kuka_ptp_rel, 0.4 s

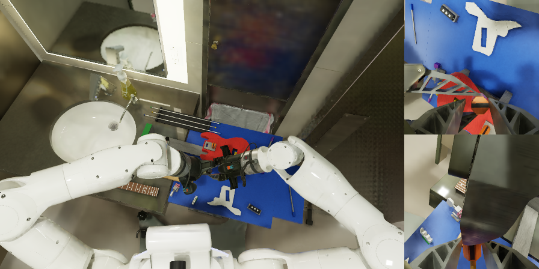R joints -102 28 103 -122 65 -6 52, 323 -84 216, 6 73 -68, 93 22 31, 15. L joints -54 -54 29 -119 -31 -16 -47, 321 -68 224, 13 -48 -87, -3 87 -49, 25. Camera 40 -39 1083, 44 -2 -90, -2 -100 1

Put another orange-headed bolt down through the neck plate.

R: GRIP(0.0)
L: PTP_REL {A1 0.17, A2 -0.20, A3 0.04, A4 0.04, A5 0.14, A6 0.09, A7 0.18}
L: GRIP(25.7)
